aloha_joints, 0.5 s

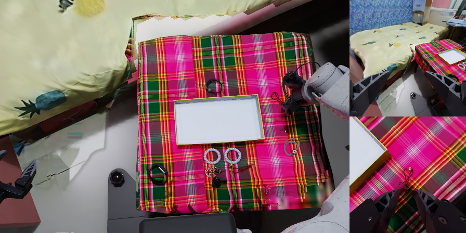R joints -6 -39 -51 -66 74 15 26, 422 -394 40, 15 14 -98, 71 -71 1, 33. L joints 133 -73 -149 -120 -13 28 -69, 256 403 261, 75 -33 -57, -38 -92 3, 79. Camera 86 14 1169, 27 -2 -96, -8 -100 0
[2.315, -1.270, -2.596, -2.097, -0.232, 0.494, -1.206, 1.00, -0.107, -0.673, -0.888, -1.149, 1.287, 0.270, 0.448, 0.41]

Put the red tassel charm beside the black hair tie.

[2.315, -1.270, -2.596, -2.097, -0.232, 0.494, -1.206, 1.00, -0.126, -0.685, -0.884, -1.131, 1.292, 0.262, 0.445, 0.42]
